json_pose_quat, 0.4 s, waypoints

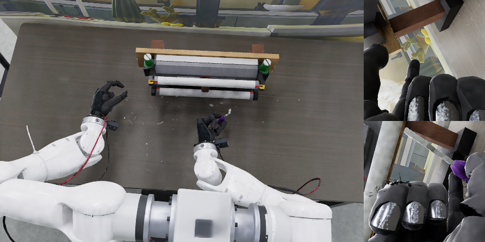R 400 -83 83, 51 -71 -49, -83 -55 -7, 13, tips 12 -144 199, 9 -161 190, 2 -128 109, 15 -127 98, 24 -125 89. L 444 276 182, 53 -84 9, 79 45 -42, 34, tips -18 137 193, -9 175 188, -18 123 105, -6 123 92, 0 126 80. Camera -41 48 1253, 34 1 -94, 7 -100 1
{"right": {"position": [0.400, -0.083, 0.083], "rotation": [0.212, 0.752, -0.422, 0.460], "gripper": 0.013, "thumb": [0.012, -0.144, 0.199], "index": [0.009, -0.161, 0.190], "middle": [0.002, -0.128, 0.109], "ring": [0.015, -0.127, 0.098], "little": [0.024, -0.125, 0.089]}, "left": {"position": [0.444, 0.276, 0.182], "rotation": [0.553, 0.190, 0.648, -0.488], "gripper": 0.034, "thumb": [-0.018, 0.137, 0.193], "index": [-0.009, 0.175, 0.188], "middle": [-0.018, 0.123, 0.105], "ring": [-0.006, 0.123, 0.092], "little": [0.000, 0.126, 0.080]}}

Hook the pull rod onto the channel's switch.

{"right": {"position": [0.416, -0.032, 0.063], "rotation": [0.231, 0.757, -0.335, 0.511], "gripper": 0.000}, "left": {"rotation": [0.552, 0.183, 0.648, -0.492], "gripper": 0.036, "thumb": [-0.017, 0.137, 0.193], "index": [-0.008, 0.174, 0.188], "ring": [-0.006, 0.123, 0.093]}}
